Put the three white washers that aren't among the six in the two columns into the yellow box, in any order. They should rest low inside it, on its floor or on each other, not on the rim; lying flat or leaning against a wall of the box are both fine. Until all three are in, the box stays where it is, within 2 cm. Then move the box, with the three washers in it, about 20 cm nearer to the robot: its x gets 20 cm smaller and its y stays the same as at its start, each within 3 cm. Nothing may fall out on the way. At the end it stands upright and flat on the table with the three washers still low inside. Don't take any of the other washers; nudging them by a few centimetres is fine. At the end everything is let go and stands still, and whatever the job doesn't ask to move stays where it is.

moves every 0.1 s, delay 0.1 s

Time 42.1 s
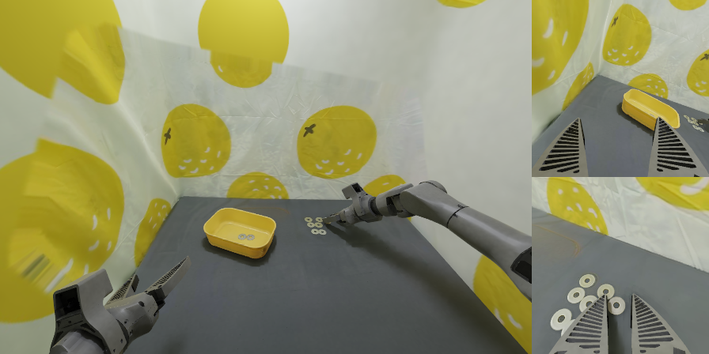C527 R568644433463569562586501551036e605578294 L441609337500540591595471513119e461565174 E500527

R497501498500500500492
R499502499500500500492
R502502500500501500492
R502501500500501500492
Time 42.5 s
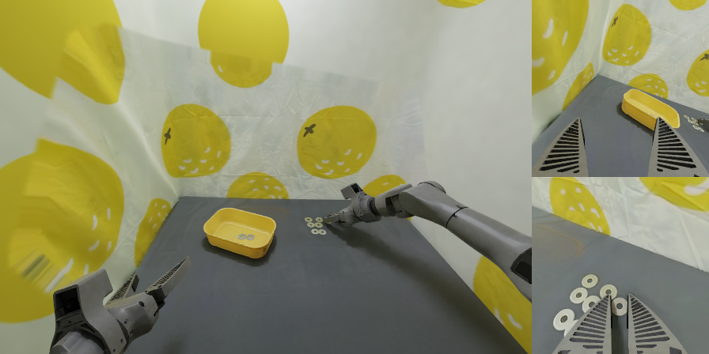C527 R566644433462569562586501551024e605578294 L441609337500540591595471513119e461565174 E500527

R501501500500500500492
R501501500500500499495
R501501500500500499495
R501501500500500500506
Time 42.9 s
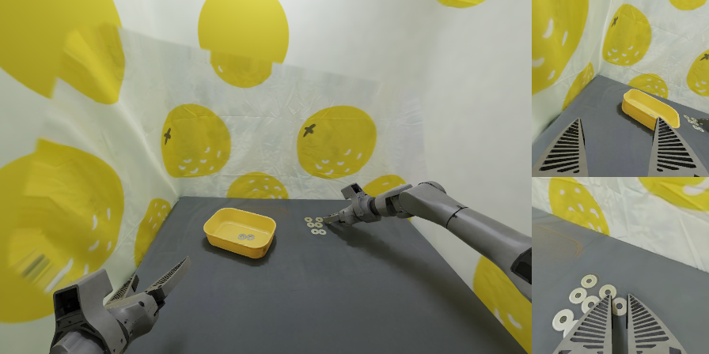C527 R566644433462569562586501551023e605578294 L441609337500540591595471513119e461565174 E500527

hold
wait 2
R494491498
R487482497502500501500
R477465497505500503500
